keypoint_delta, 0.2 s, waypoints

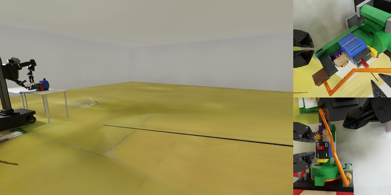R -2705 346 3257, -1 100 1, 46 -1 89, 19. L -2808 479 3217, 83 54 -17, 23 -59 -77, 3. Camera 562, 0 21 98, 100 0 0

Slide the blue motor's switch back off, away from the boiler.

R500470501497500497501500505 L500500500500500500500500500
